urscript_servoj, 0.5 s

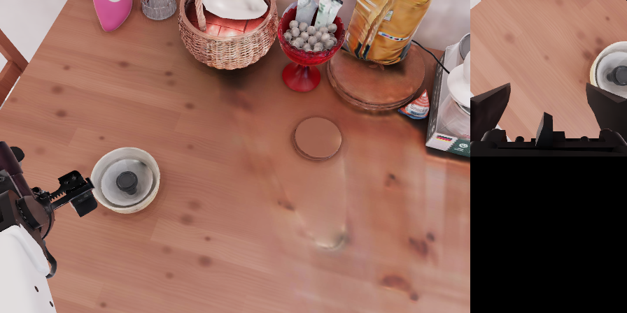R joints 46 100 77 -40 0 -1, 290 308 139, 31 32 -89, 73 -68 0, 87. Camera 139 -14 766, 44 10 -89, 23 -97 0
servoj([0.8045, 1.7446, 1.3512, -0.7067, -0.0034, -0.0118])
rq_move(4)

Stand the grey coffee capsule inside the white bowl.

halt
